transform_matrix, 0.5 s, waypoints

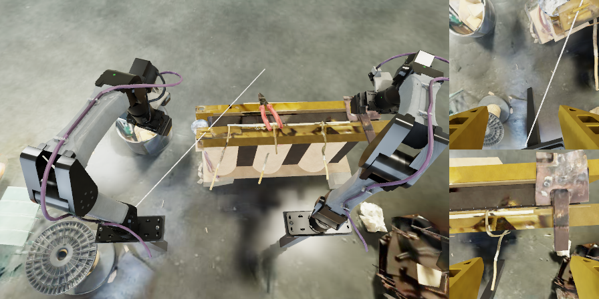R 329 -479 176, 35 -3 -94, -2 -100 2, 78. L 280 213 175, 17 -4 -98, -39 -92 -3, 64. Camera -153 14 854, 45 -2 -89, -3 -100 1
right matrix: 0.937 -0.024 0.348 0.329 -0.016 -1.000 -0.026 -0.479 0.349 0.019 -0.937 0.176; gripper: 0.078
left matrix: 0.905 -0.388 0.174 0.280 -0.386 -0.921 -0.044 0.213 0.177 -0.027 -0.984 0.175; gripper: 0.064

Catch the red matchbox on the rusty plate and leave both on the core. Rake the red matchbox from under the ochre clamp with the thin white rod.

right matrix: 0.946 -0.012 0.324 0.354 -0.010 -1.000 -0.007 -0.527 0.324 0.004 -0.946 0.127; gripper: 0.070
left matrix: 0.868 -0.491 0.068 0.282 -0.491 -0.871 -0.021 0.167 0.069 -0.015 -0.997 0.122; gripper: 0.055
